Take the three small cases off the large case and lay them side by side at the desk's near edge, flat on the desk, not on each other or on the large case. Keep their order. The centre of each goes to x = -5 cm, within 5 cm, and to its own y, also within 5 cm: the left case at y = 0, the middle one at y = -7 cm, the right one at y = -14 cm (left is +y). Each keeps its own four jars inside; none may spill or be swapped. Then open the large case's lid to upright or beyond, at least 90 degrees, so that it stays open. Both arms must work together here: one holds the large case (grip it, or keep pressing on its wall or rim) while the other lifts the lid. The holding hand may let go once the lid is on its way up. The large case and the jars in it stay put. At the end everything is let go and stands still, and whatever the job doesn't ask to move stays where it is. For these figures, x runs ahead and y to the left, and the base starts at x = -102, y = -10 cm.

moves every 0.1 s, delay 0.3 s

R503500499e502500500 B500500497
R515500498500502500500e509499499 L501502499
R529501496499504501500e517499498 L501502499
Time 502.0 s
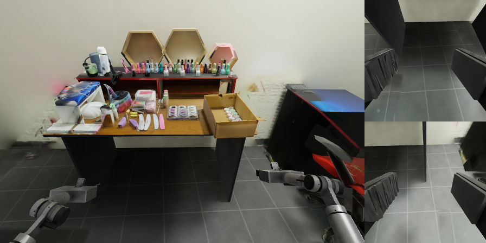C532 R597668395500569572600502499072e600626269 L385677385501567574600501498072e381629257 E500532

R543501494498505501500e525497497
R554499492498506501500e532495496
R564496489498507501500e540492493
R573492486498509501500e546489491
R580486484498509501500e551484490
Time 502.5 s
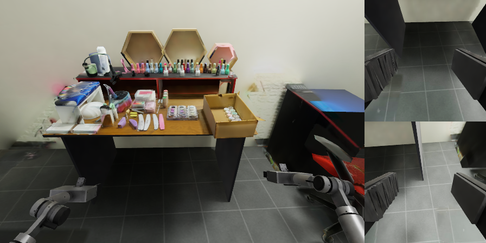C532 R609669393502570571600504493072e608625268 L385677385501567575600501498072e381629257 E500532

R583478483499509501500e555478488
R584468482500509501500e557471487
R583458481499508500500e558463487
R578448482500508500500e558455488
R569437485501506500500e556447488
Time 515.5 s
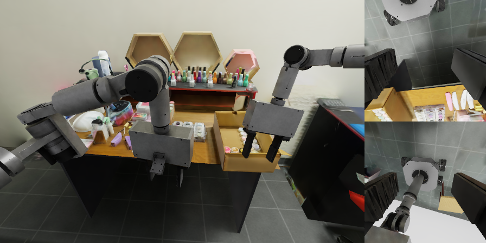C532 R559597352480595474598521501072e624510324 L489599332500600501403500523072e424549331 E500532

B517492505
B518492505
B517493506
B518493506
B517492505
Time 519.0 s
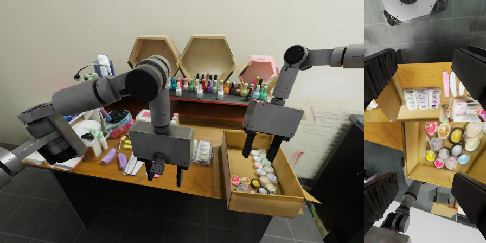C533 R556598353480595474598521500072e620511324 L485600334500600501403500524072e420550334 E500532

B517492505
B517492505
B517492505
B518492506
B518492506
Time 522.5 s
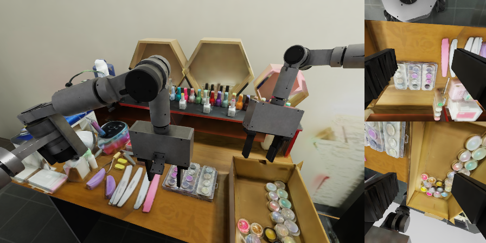C532 R559596349480595474598521500072e623509320 L489598330500600501403500524072e423548331 E500532

B517492505
B517492506
B517492506
B517492506
B517492506
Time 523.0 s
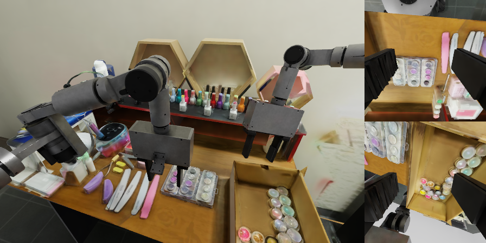C532 R563598350480595474598521500072e627511322 L492600332500600501403500524072e427550332 E500532

B517492505
B517492505
B517492505
B518492505
B518492506
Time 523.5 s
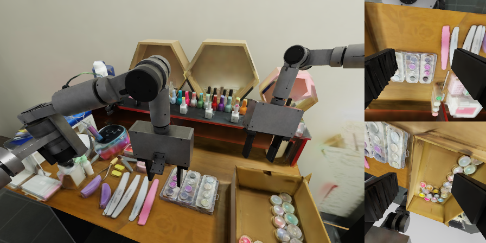C533 R559600350480595474598521500072e623512322 L489602330500600501403500524072e423552330 E500532

B513494504
B508496502
hold
hold
hold
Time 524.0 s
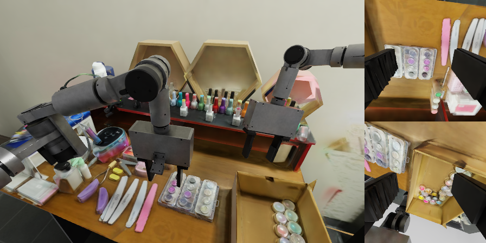C532 R559597350480595474598521501072e623510322 L489599330500600501403500523072e423549329 E500532

hold
L501502500501501500500e498499500
L504509499502502499500e497494501
L507519497502504499500e495489501
L506529496503505500500e494485501
L501537496502505500500e493482501
L494542497500504501500e491482501
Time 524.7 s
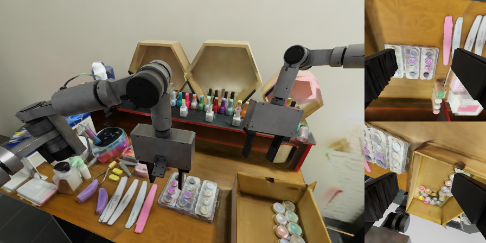C532 R559597350480595474598521501072e623510322 L490602329501600502403500525072e422547329 E500532

L488543498499502502500e493484500
L485539498499501502500e494486500
L484531498498500502500e494489500
L488518500e496493500
L495506501e498497500
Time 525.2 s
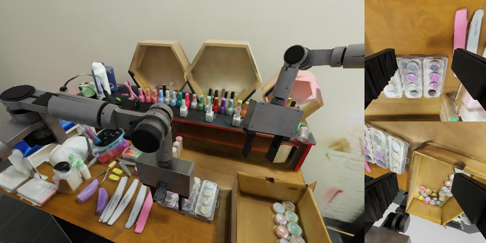C532 R559597350480595474598521501072e623510322 L489623327501600503405500532072e419539329 E500532

hold
hold
hold
hold
L501506501
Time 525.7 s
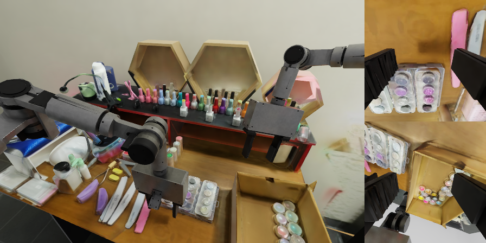C532 R559597350480595474598521501072e623510322 L486629326500600501405499532072e418537329 E500532

L501511503
L501512503
L501512503
L501513504
L501513504
L502510506
L503508508
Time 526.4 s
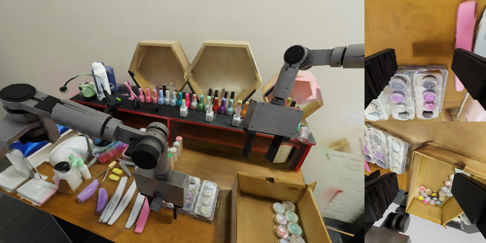C532 R559597350480595474598521501072e623510322 L486634328500600501405499532072e418539329 E500532

L504504510
L504502512
L504501512
L504500512
L505500512
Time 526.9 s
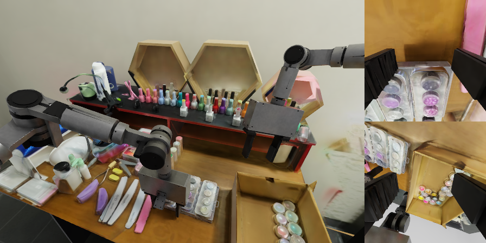C532 R559597350480595474598521501072e623510322 L488638332500600501405500532072e420542329 E500532

L505500511
L502500506
L501500506
L501500509
L501500508
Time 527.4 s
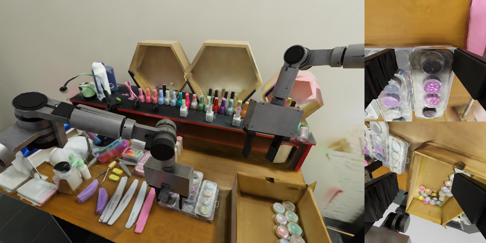C532 R559597350480595474598521501072e623510322 L490638338500600501405500532072e422544329 E500532

L500501503500500500495
L500501500500500500495
L500500499500500500491
L500500500500500500491
L500500500500500500491
